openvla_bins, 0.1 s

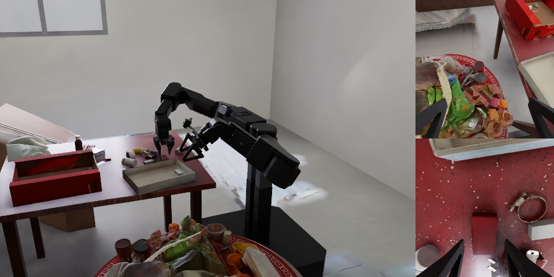R -234 81 1975, 0 94 35, -92 14 -38, 49. L -93 60 1429, -78 63 6, -19 -33 92, 99. Base. Camera 803, 0 -94 -34

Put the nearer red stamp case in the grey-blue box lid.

128 128 129 128 129 128 130 128 128 128 128 128 128 253 128 128 128
